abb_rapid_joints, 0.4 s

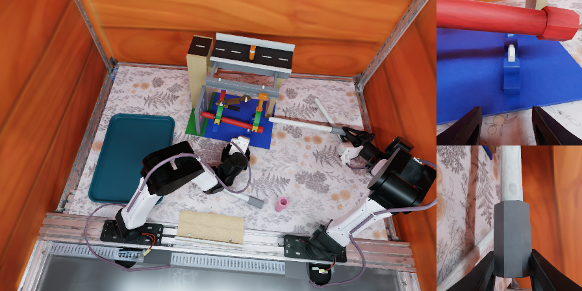R joints -36 109 47 29 -69 -112, 407 -421 101, 80 56 -21, 27 -3 96, 28. L joints -57 124 50 49 -37 -15, 354 -47 32, 89 -29 -34, -30 -95 0, 43. Camera -135 19 940, 47 2 -88, 8 -100 2
T_ROB_R: MoveAbsJ [-36.2,109.4,47.3,28.8,-69.1,-111.7], vmax, fine, tool0;
T_ROB_R: g_MoveTo 28.1;
T_ROB_L: MoveAbsJ [-57.1,123.7,50.4,48.6,-36.6,-15.0], vmax, fine, tool0;
T_ROB_L: g_MoveTo 43.5;

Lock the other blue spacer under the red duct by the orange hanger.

T_ROB_R: g_MoveTo 0.0;
T_ROB_L: MoveAbsJ [-55.3,126.8,54.5,47.8,-36.0,-14.2], vmax, fine, tool0;
T_ROB_L: g_MoveTo 44.4;
